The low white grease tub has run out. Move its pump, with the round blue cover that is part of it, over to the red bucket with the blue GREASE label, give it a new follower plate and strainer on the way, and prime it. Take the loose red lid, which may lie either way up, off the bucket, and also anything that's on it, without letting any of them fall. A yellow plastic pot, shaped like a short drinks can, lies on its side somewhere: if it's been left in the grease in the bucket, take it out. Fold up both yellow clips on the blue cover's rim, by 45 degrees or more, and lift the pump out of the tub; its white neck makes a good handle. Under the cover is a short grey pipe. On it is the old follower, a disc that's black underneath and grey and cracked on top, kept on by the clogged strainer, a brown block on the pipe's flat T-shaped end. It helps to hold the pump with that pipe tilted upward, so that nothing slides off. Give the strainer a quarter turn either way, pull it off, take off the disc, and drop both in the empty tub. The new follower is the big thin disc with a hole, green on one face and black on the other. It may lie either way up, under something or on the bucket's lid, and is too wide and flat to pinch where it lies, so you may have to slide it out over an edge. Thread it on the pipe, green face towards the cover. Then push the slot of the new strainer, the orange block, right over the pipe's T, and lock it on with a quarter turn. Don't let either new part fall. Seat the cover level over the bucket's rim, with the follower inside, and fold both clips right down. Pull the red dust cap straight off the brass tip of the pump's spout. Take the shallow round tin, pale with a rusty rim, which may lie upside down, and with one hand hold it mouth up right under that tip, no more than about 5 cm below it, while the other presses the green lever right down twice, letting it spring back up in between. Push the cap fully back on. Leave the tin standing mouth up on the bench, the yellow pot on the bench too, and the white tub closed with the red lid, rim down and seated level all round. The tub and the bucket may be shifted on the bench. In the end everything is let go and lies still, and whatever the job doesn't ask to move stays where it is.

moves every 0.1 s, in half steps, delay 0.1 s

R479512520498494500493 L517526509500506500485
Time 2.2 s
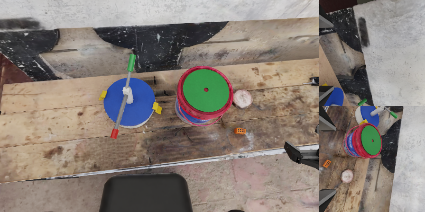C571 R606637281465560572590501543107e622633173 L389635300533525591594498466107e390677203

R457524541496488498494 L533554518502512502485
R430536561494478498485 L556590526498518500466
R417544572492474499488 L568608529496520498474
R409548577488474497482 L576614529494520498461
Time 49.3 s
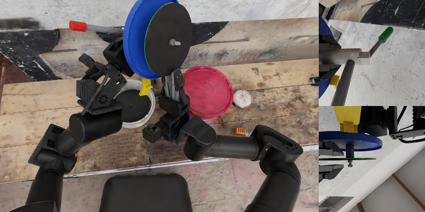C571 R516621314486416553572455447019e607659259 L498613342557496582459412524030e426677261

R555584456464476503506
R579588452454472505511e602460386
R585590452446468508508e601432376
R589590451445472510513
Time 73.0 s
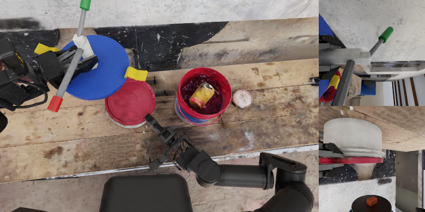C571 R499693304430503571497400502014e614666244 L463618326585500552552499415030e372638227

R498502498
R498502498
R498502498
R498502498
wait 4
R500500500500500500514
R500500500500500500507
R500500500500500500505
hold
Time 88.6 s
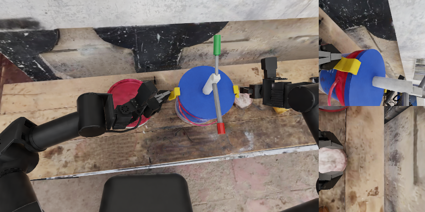C571 R609701344493588546599500514049e628633243 L519677323571542556562501421000e403661262

L511500489
L511500489
R498504500 L511498489
R498504500 L511498489
L511500489
L511500489
L511498489
L511498489
L511498489
L511500489
L511500489
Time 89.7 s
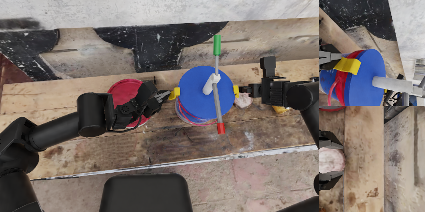C571 R609701344493589546599500514049e627634245 L519677323571542556562501421000e402661261

R498518524 L497476480496506496514
R495534548 L482452471491506493506
R488546551 L493442456481504481508
R491548543 L506448447470502474500
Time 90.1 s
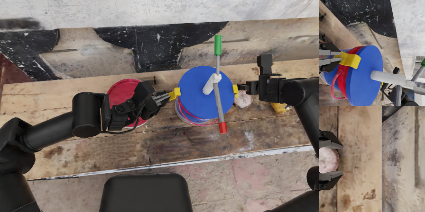C571 R608707351493589546599500514049e624636250 L518671317575543550559489420005e400661260

R496550522 L522458438466504470511
R498550506 L524460442466502470509e507532481
R501536488 L528464450464502471513e515536485
R502520478 L535464453464504471509
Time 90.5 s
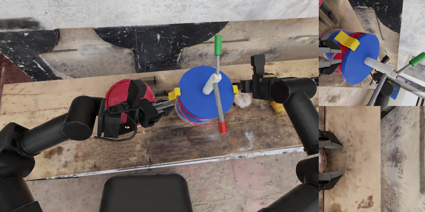C571 R607715354493588546599500514049e622639252 L522664305585538536551456426018e400664257

R507508461 L537468463464504471513
R510504449 L540468467462504471509
R513502431 L540468467460504473512
R514502419 L538466469462504473508
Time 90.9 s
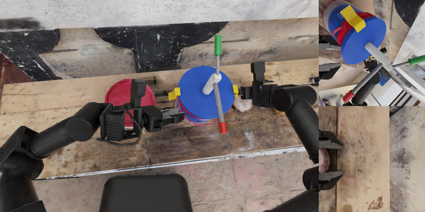C571 R608716344493588546599501514049e626637245 L530659297593530524538428442032e405670256

R518502414 L536464471462504473509
R516502415 L536466469460504473506e541542487
R516504413 L536464469460504475506e545544483
R516504411 L536464469460504473500
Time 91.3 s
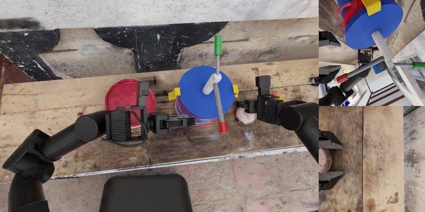C571 R611715328493588547599501514049e632631231 L537653290597518513522408466042e412677254

R516504411 L534462469460504473500
R514504411 L534464469460504475500
R514506411 L530468470464504479500
R514504411 L526472472470504480500
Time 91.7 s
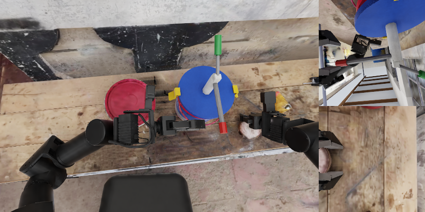C571 R613716312493588547599500514049e634622218 L543647285600504507505400494043e419684250

R514504413 L515482485485502489500
R512504419 L506488494496502496500
R508504449 L500490500
R503502480 L498490502
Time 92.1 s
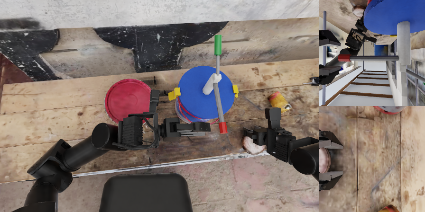C571 R615716298493589546599500514049e633614209 L545646283600501505501400501043e422686248

L498492502
L498492502
L498492502
L498492502
L500494502
L500496500
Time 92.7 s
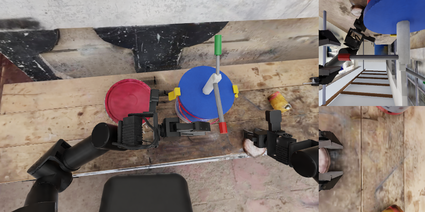C571 R615716297493589546599500514049e633613208 L545645283600501506501400501043e422686248

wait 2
R501470508
R499442516
R516434501507512520500 L520496501
R530444476513524541500 L540496503500498498500
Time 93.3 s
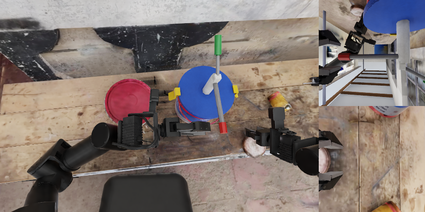C571 R614707298488587547599507512049e632610204 L546645283600500506500400500043e424686249

R554470448514534549500 L550498502500498500495
R554486442516536551500 L550500500500498500495
R549498432518536553495 L550500500500498500493
R545498431520536553495 L550500500e528488526
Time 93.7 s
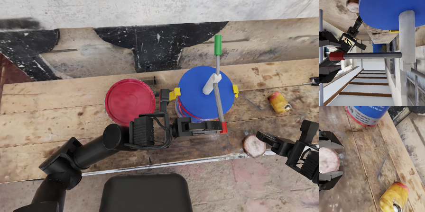C571 R623702288470572563589544493049e628605192 L556644284600500508500400500038e431687252

R537508427520536553494 L530498500e506482528
R529512430522536551500 L510500499
R515522431522534553500 L500504500500500502472
R505526435522534555500 L500504500498500500473
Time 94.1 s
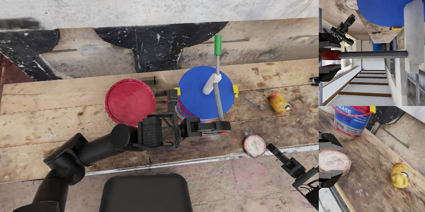C571 R628703275465546581563576484043e627609184 L560644284600500508500400500027e433685255

R490534445522532555500 L500504500498500500482e485486513
R479536453524530554500 L500502500500500500489e481482517
R467538460524528554500 L500502500502500502489
R463540463524528552500e502580498 L500502500500500502489
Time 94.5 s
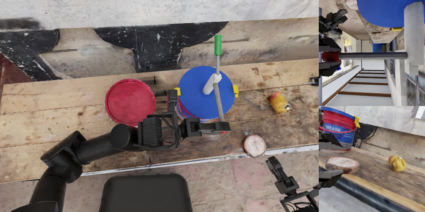C571 R626708264472517595524596490043e627619182 L560644284600500508500400500021e431683257

R466532472521522543500e498572494
R473524484516518533500
R484512497509508517500 Le489488511
R492506501504500506500 Le489488511
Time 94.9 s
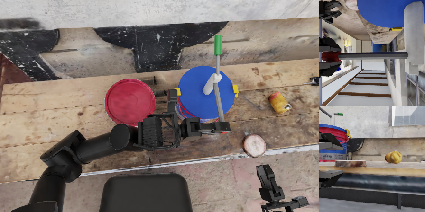C571 R621713260483501599500600499043e627630181 L560644284600500508500400501021e431682257

hold
hold
hold
hold
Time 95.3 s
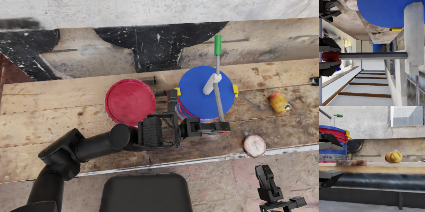C571 R620713260482500598500600500043e627632182 L560644284600500508500400500021e430682258

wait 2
R495508518500500500494 L501500488
R492514535500500500494 L502500476
R491512545500500500494 L502500468
R493508543 L504500468
R493504541 L504500470
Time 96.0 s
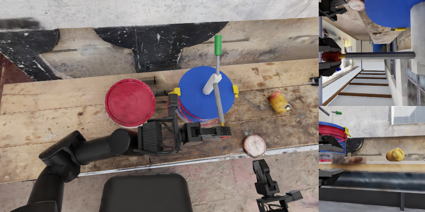C571 R619716267482501598500600500037e628634185 L560644279600500508500400500021e430683257

R493500539 L504502468e496502496
R496498522 L502500478e496498500
R499498508 L499500492
hold
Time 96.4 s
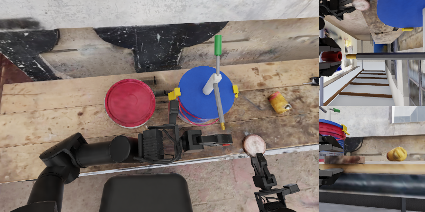C571 R618716272482500598500600500036e629636187 L560644275600500508500400501021e429683256

hold
R500500502500502500471
R500500502500502500471
R500500500500500500480
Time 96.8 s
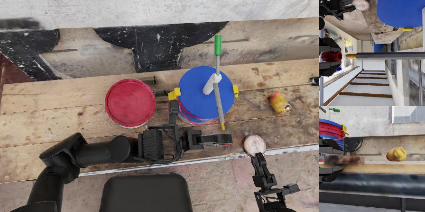C571 R618716272483500598500600500017e629636187 L560644275600500508500400501021e429683256

R502502498500500500491
R502502498500500500491
R500502498500500500491
R500486498
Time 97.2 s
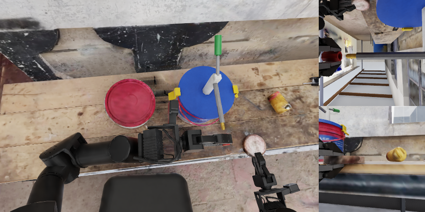C571 R618716272483500598500600500017e629635187 L560644275600500508500400501021e429683256

R500470498
R500478496
R502494496
hold
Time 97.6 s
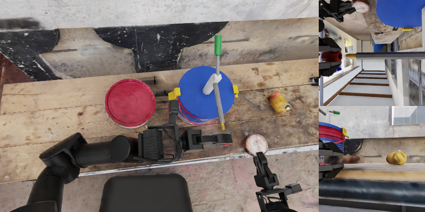C571 R618712272483500598500600500017e628632185 L560644275600500508500400500021e429682257

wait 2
R500470498503494484490 L496470500518498499490
R498440496506488468490 L492440503538498499490
R496426494512488445490 L493420511550498502490
R492426495517488431490 L494416523554496504490
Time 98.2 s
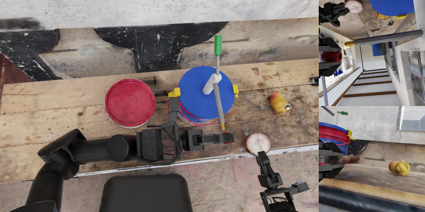C571 R617703272475500597524597506017e627627181 L559635276600499510501402479021e429677262

R486428495521490428490 L497424546556494504490
R482434495523490428490 L503438568556492504490
R478442496523490428490 L506450586551490506490
R478446496525490428490e482494469 L507458592549490507490
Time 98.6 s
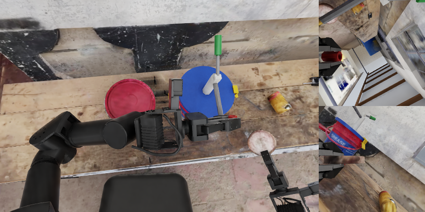C571 R613689272467501594569569524017e623622175 L559623288599498514506417444021e429664272

R473448494527490430490e480502467 L507462594547490507490
R478448498529492430490 L507468594543490509490
R474452498531492430490 L507468594541490511490
R474452498533492429490 L507470594541490513490
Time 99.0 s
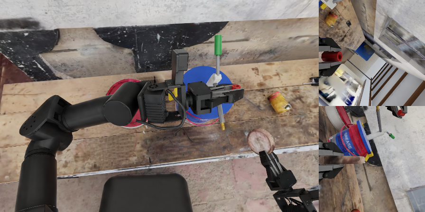C571 R606679271460502591590519539017e620622169 L560616307598498521515440422021e429651279

R472454500535492431490 L507472594543490513490
R472452502535492431490 L507474592541492515490
R470450502537492433490e454540449 L509480592539492517490
R468450502539492433490e448550450 L509482594539492515490
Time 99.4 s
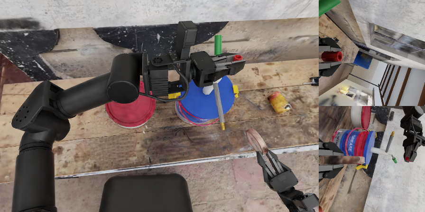C571 R599672270453503588582464545017e614626162 L561611326596500527525468409021e432638283

R466450506543492433490 L513494593535492516490
R462450507543490433490 L513502595531492518490
R456450507545490435490 L514504581527494516490
R452450505548490436490 L513502571523494512490
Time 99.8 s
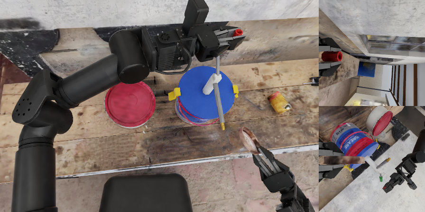C571 R590664271447503585548419533017e605637155 L563611345595504532532494406021e438629285

R442450508548488438490 L511504537511496507490
R436452509548486438490 L507504510
R423454512541484453490 L504502498
R411458514534482465490 L502504500
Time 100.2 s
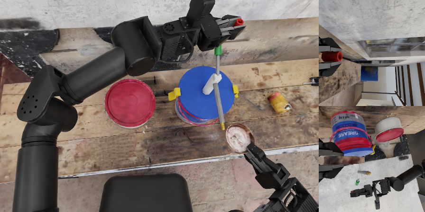C571 R577656272439502579508401508017e599649155 L564611350594505534534500406021e441626286

R419472514519482485490 L502504500
R433480513508484497490 L502504500
R461494509500492500490 L504504498
R484498501 L504504498e498490500
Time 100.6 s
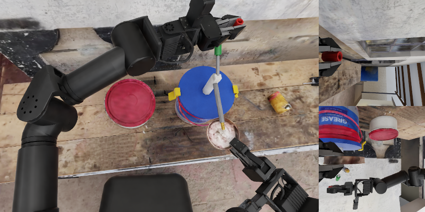C571 R564652275432500573500400500017e600655158 L563611350594505534534500406021e441625286

L502504498e496490500
L498502502
L498502504
L500502502
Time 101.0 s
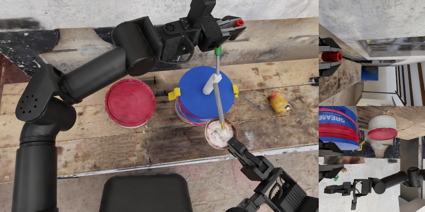C571 R564652275432500573500400500017e600655158 L564611349594505534534499406021e441625286

hold
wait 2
L500524500
L500548500
L500570500
